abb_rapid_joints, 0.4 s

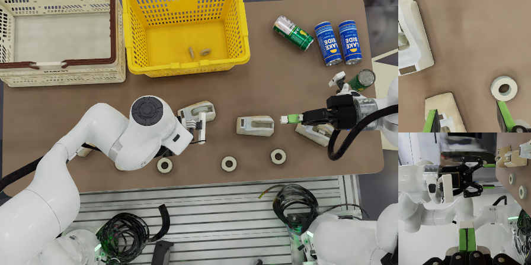R joints -6 -11 -17 -155 70 80 -56, 337 -262 214, 0 100 0, 0 0 -100, 3. L joints -52 -14 8 -141 -1 130 45, 324 81 125, 0 -7 -100, -100 -5 1, 63. Camera 112 1 1420, 17 0 -99, -6 -100 -1
T_ROB_R: MoveAbsJ [-5.9,-10.6,-17.0,-155.3,70.1,79.6,-56.1], vmax, fine, tool0;
T_ROB_R: g_MoveTo 3.0;
T_ROB_L: MoveAbsJ [-52.1,-14.2,7.8,-140.6,-1.4,129.7,45.0], vmax, fine, tool0;
T_ROB_L: g_MoveTo 62.8;

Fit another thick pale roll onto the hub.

T_ROB_R: g_MoveTo 0.2;
T_ROB_L: MoveAbsJ [-53.5,-18.4,3.8,-154.6,2.0,136.9,40.0], vmax, fine, tool0;
T_ROB_L: g_MoveTo 63.1;
